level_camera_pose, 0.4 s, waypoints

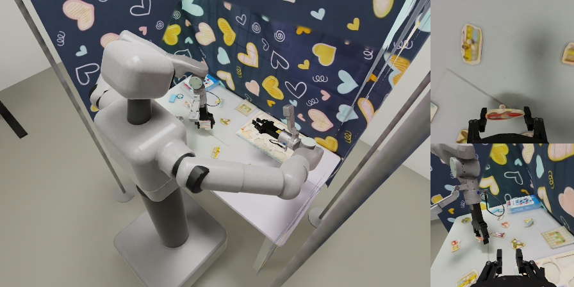R 191 940 833, -69 14 71, 72 23 65, 22. L -47 1063 917, 12 96 -24, -98 15 14, 60. Camera 1118, 0 80 60, 100 0 0
R548735458431514571572523565022 L488766479512596476402515514060

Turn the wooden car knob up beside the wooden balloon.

R540741454429511570566544561022 L504755473534580451406527480019
